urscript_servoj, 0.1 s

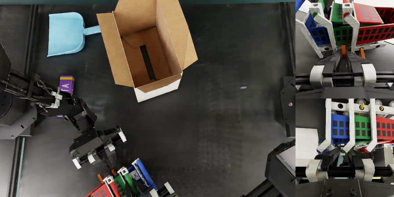R joints 39 49 -39 -51 86 -78, -223 63 127, 64 45 -62, -57 82 2, 11. L joints -5 21 54 -119 58 165, -186 127 46, -78 -47 -40, -52 86 1, 6. Camera -165 8 802, 24 3 -97, 1 -100 -3
servoj([0.6767, 0.8581, -0.6748, -0.8949, 1.5038, -1.3620]) # right
rq_move(216) # right
servoj([-0.0897, 0.3686, 0.9365, -2.0847, 1.0061, 2.8854]) # left
rq_move(233) # left

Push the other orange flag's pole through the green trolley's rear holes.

rq_move(167) # right
servoj([-0.0903, 0.3689, 0.9354, -2.0859, 1.0061, 2.8853]) # left
rq_move(255) # left
